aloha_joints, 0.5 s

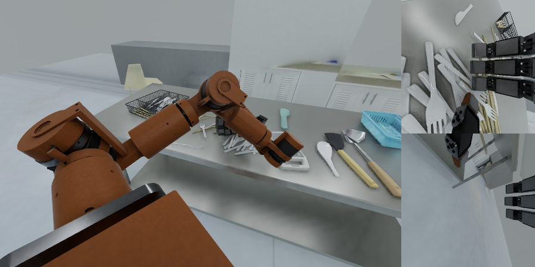R joints 109 -81 -140 -45 -98 95 148, 501 -437 -225, 58 13 -80, -15 99 5, 114, tips -129 -30 147, -227 -162 111, -203 -195 109, -176 -221 96. L joints -22 96 -130 68 -57 -120 68, 623 501 22, -4 7 -100, -47 88 8, 16, tips -134 68 121, -114 86 116, -89 110 116, -65 134 106. Torso joints 385. Base. Head 53 35. Camera 58 44 513, 50 65 -57, 80 -60 0
[-0.377, 1.674, -2.261, 1.188, -1.000, -2.089, 1.189, 0.13, -0.134, 0.068, 0.121, -0.114, 0.086, 0.116, -0.089, 0.110, 0.116, -0.065, 0.134, 0.106, 1.900, -1.406, -2.450, -0.793, -1.716, 1.651, 2.580, 1.00, -0.129, -0.030, 0.147, -0.227, -0.162, 0.111, -0.203, -0.195, 0.109, -0.176, -0.221, 0.096, 0.385, 0.000, 0.000, 0.000, 0.923, 0.605]

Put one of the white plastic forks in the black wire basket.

[-0.437, 1.665, -2.267, 1.227, -1.016, -2.093, 1.214, 0.12, -0.134, 0.068, 0.121, -0.114, 0.086, 0.116, -0.089, 0.111, 0.117, -0.066, 0.135, 0.106, 1.900, -1.406, -2.450, -0.793, -1.716, 1.651, 2.580, 1.00, -0.129, -0.030, 0.147, -0.227, -0.162, 0.111, -0.203, -0.194, 0.109, -0.175, -0.220, 0.096, 0.385, 0.000, 0.000, 0.000, 0.922, 0.606]
